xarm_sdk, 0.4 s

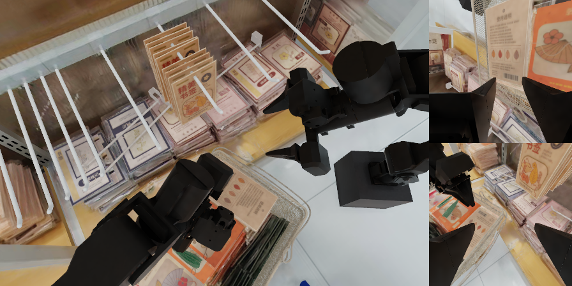R 186 -166 251, 39 66 -65, 86 -52 -1, 86. L 158 -17 168, 19 -57 -80, -33 73 -60, 37. Camera 55 29 680, 35 -19 -92, -50 -87 -1
right.set_servo_cartesian([186.1, -166.0, 251.3, -179.2, -49.7, 58.4])
right.set_gripper_position(849)
left.set_servo_cartesian([158.0, -16.6, 167.8, -143.2, -2.8, -157.9])
left.set_gripper_position(364)

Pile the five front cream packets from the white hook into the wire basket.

right.set_servo_cartesian([186.1, -166.1, 251.2, -179.2, -49.7, 58.3])
right.set_gripper_position(850)
left.set_servo_cartesian([148.8, 2.2, 206.9, -132.3, -25.0, -142.4])
left.set_gripper_position(357)
